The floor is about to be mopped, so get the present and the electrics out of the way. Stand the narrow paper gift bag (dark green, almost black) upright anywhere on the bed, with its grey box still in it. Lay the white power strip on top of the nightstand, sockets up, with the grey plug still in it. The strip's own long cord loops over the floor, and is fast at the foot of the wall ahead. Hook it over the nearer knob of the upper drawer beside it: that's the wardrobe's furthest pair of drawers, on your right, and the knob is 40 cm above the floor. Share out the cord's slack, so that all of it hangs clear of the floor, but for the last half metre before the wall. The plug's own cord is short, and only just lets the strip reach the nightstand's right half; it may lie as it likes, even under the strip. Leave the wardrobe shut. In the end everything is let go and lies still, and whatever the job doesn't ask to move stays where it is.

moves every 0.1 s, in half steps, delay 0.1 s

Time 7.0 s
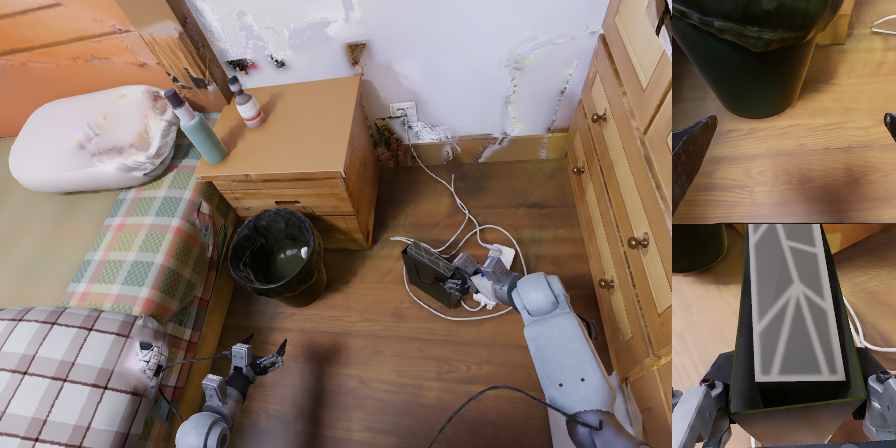C554 R507745370439558554567501574048e554676243 L395735333523547585597498475102e366689180

R497466506 L544496517504514499500
R497468504 L544496517504514499500
R498464502 L560492520507520497500
R499456504 L569490525509524497500
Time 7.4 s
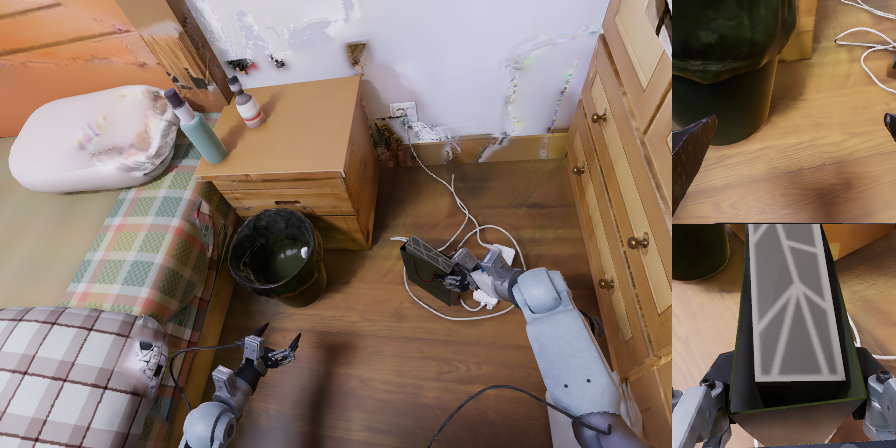C554 R507739370439558554567501574048e557674242 L408733338537542583592497460102e363691187

R499466506 L542496517504516499500
R495468503502496500490 L544496517504516499500
R496462501 L557492522507522497500
R495454503502496500490 L569488525507526497500
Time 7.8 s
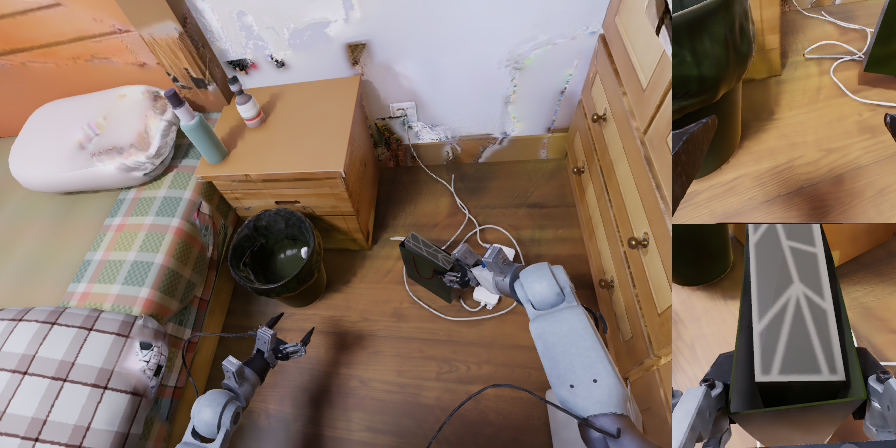C554 R507733370438558553566501575048e559672242 L419731342549537579585497448102e361693196

R490452500504490503490 L563486526506526499500
R487456496502486502490 L564484529506528501500
R488462498502488500490 L555486525504524501500
R486466498502486500490 L555482525504526501500
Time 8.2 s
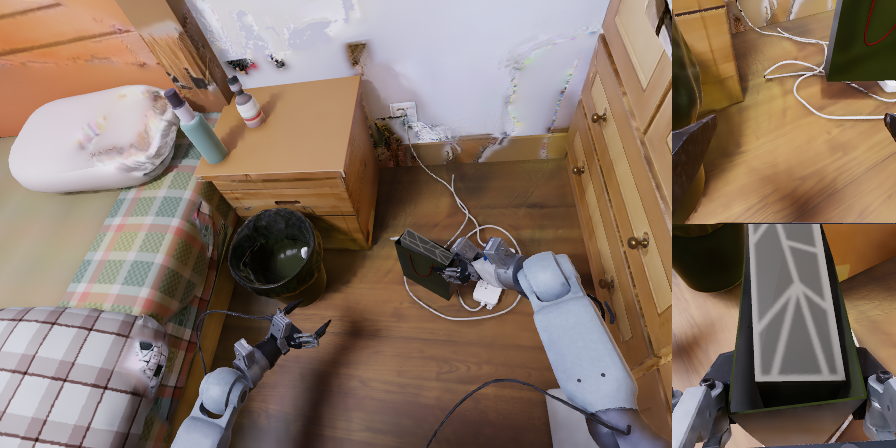C554 R505726369434557549560501580048e561669243 L431727347563534570574499433102e359694208

R481466493502482500490 L561480526504532503500
R488474498502488500490 L545482524504524503500
R488478496502486500490 L541480525501526504500
R481480491502480500490 L551478521499534506500
